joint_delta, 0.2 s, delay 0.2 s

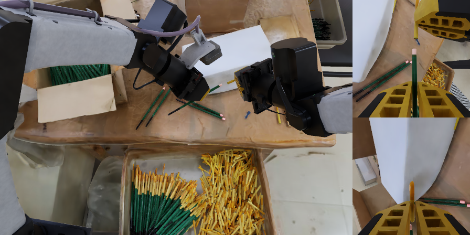R joints 28 115 51 22 -8 86, 404 -62 115, 58 49 -65, -54 -37 -76, 4. L joints -27 122 74 -19 34 11, 361 23 120, 4 -64 -76, -72 -55 42, 5. Camera 58 5 651, 39 12 -91, 14 -99 -7

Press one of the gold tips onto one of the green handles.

R506499504499497502496 L500502500498502504495
